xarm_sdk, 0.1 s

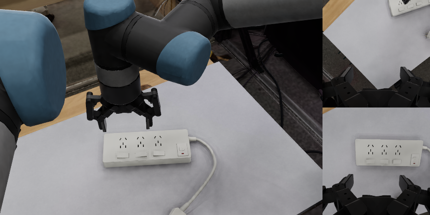R 389 66 151, -1 -1 -100, -41 -91 1, 85. L 333 303 321, 4 -3 -100, -66 -75 0, 85. Camera -23 200 717, 57 -30 -77, -47 -88 0
right.set_servo_cartesian([388.5, 65.9, 150.7, 179.4, 0.5, -23.9])
right.set_gripper_position(845)
left.set_servo_cartesian([333.3, 303.5, 320.7, -179.8, -2.7, -41.3])
left.set_gripper_position(850)

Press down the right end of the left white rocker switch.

right.set_servo_cartesian([390.5, 66.3, 155.0, 180.1, -0.1, -24.0])
right.set_gripper_position(847)
left.set_servo_cartesian([333.3, 303.5, 320.6, -179.8, -2.6, -41.3])
